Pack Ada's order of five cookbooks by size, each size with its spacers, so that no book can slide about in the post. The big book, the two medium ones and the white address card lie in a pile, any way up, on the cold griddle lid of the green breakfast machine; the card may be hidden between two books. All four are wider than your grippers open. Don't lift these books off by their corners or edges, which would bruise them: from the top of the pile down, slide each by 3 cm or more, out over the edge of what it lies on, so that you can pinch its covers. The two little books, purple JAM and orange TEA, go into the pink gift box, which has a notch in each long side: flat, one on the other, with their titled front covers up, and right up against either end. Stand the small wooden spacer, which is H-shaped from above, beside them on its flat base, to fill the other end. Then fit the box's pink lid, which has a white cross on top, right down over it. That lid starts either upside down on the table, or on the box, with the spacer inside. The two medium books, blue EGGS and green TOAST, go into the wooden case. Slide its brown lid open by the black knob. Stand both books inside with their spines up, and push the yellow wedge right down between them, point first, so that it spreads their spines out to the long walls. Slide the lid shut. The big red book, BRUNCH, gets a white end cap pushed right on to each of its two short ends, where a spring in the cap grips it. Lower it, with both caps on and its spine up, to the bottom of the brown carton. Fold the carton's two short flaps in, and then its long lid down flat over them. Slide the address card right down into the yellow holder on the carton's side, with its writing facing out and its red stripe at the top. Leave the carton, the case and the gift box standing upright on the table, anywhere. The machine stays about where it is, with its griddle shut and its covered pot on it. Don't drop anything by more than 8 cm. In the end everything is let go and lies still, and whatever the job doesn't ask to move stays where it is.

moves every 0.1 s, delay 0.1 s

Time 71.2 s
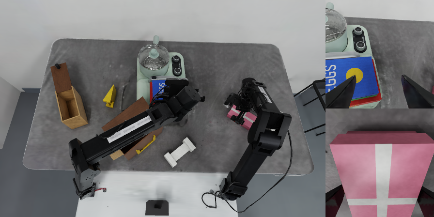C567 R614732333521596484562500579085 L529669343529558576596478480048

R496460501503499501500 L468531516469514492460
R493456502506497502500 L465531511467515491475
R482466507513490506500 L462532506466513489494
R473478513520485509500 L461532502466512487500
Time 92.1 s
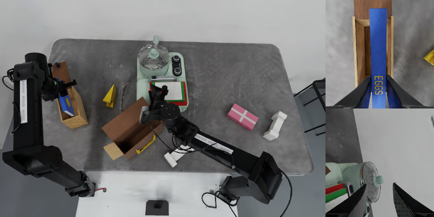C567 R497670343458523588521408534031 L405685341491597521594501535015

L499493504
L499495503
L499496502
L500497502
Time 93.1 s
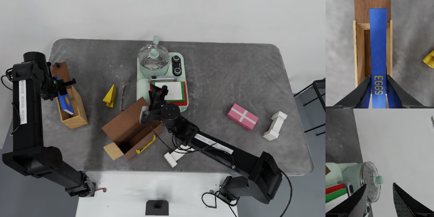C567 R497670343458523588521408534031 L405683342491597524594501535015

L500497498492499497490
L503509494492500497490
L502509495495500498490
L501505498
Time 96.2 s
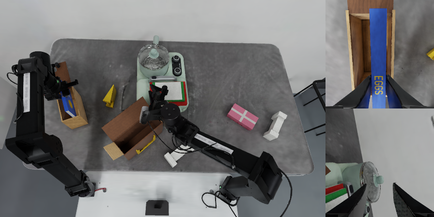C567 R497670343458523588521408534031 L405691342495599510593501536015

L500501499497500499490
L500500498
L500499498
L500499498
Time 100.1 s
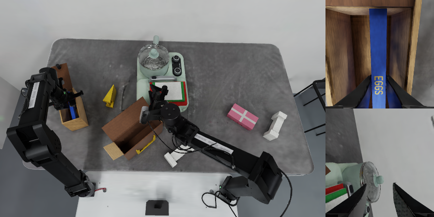C567 R497670343458523588521408534031 L404715341503600507593494535015

R522495498501497499488 L499503505502500500507
R538495492502493498493 L499490504
R546497486502490497500 L500473497
R549509482504486496500 L503462497
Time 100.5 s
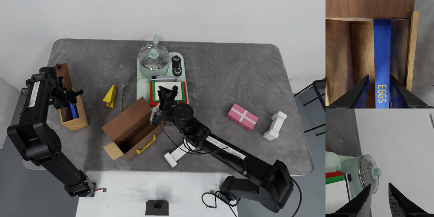C567 R509669341455523586518408534020 L404714343503600509593494535022

R549521479505482495500 L505458496
R541534494509481496500 L522468504496503501500
R533536508514481498500 L539480511494506502500
R531537520518484499500 L556493517494508503500
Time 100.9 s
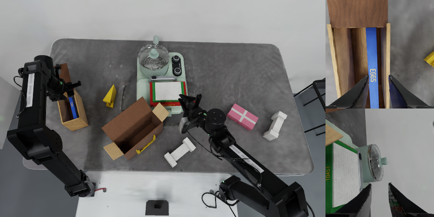C567 R528680338441522578508406532020 L409701347502599510595494532022

R532532524521486500500 L561497518496507505500
R532528518521489499500 L564497516499506506500
R532528510520491498500 L564496514501506507500
R525523501517493497500 L563493511505505507500
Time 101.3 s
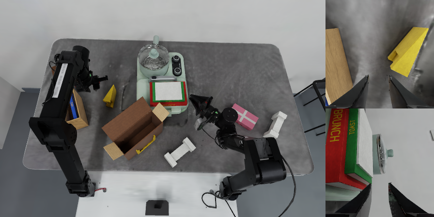C567 R541696346432510573504402517020 L431700354500600508598499521022

R519518496513495497500 L564492509507505507500
R508506495508496498500 L564489507510504505500
R502501496504498499500 L564487505513504504500
R499499498 L564485503515503502500
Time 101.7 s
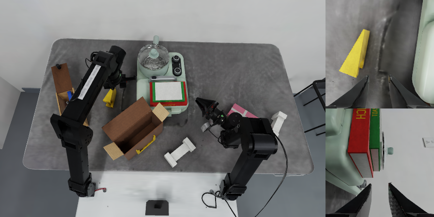C567 R550703346428501569500400501020 L462697358495598520599503510022

L565484503517503501500
R499502499 L562489502518504500500
R499503499 L558493502518504499500
R499502499 L544500503515503500500
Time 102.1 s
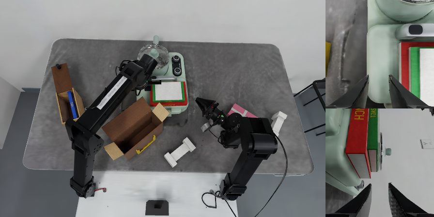C567 R550703346427500569500400500020 L489694357499592540600501501022

L532502504513501500500
L512501504508499501500
L501498504504498501500
L495496503502498501500
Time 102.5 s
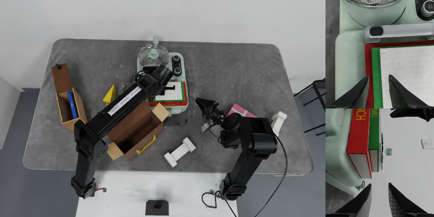C567 R549703346427500569500400500020 L501696356502586550600499497022

L495497502
L496497501
L496497501
L496498500
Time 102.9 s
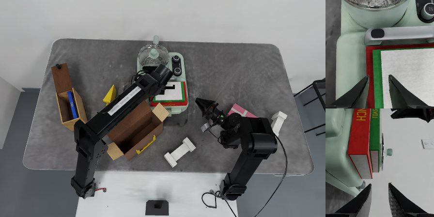C567 R549703346427500569500400500020 L500696357502586551600499498022

L497498500
L498498500
L499498499
hold
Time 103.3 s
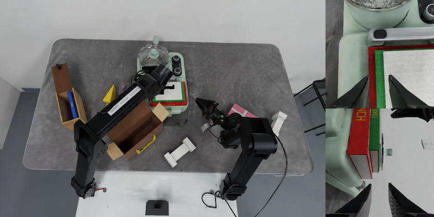C567 R549703346427500569500400500020 L500696357501586551600500499022

hold
hold
hold
R494500506 L500502501500500500479
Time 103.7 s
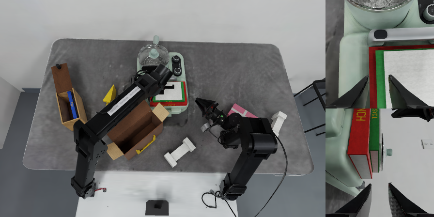C567 R549703346427500569500400500020 L500695357501586552600500499022

R487499512 L500505501501500500479
R485499516 L500507501501500500492
R486501517 L501507502
R489502515 L501511502
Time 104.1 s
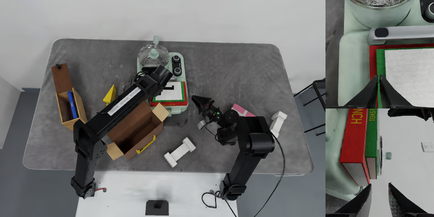C567 R544702350426500567500400500020 L499697357500586552600500499000

R492502512 L501517502
R497502508 L501517502
R500502505 L502514502
R502501504 L502507502
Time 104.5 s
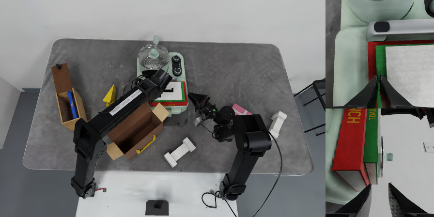C567 R541703353426500568500400500020 L499702357500585552600500499000

R501501503 L501504502
R501501503 L508504501
R502501503 L516504501
R501500502 L521504500
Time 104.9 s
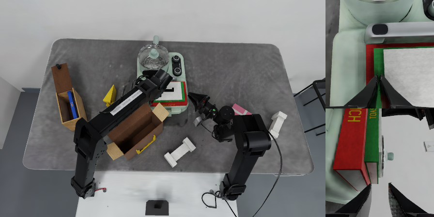C567 R541703353427501568500400501020 L501703358501585553600500499000

L521504499
L519504500
L519504500
L517504499
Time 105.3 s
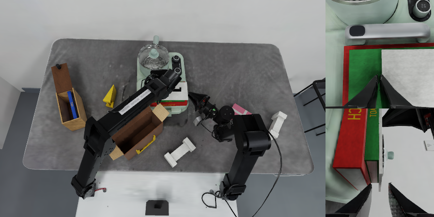C567 R541703353427501569500400501020 L509702358501585553600499499000

L514505498
L507505499
L502505499
L498495499
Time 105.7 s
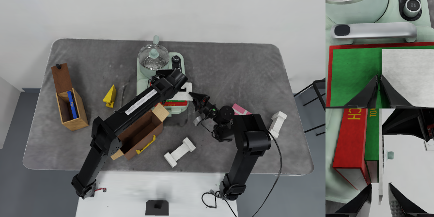C567 R541703353427501569500400501020 L513703358501585553600499499000

L496487499
L495482499
L495482499
L497491499
